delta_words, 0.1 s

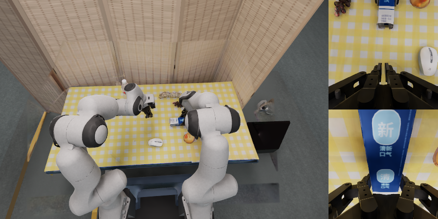R 158 1206 677, -45 89 -3, 7 0 -100, 52. L -70 1101 664, 31 95 3, 12 -1 -99, 8. Camera 1242, 2 84 54, 100 -2 0

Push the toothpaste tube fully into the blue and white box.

R tipaway 0 open 33 L right 0 open 40
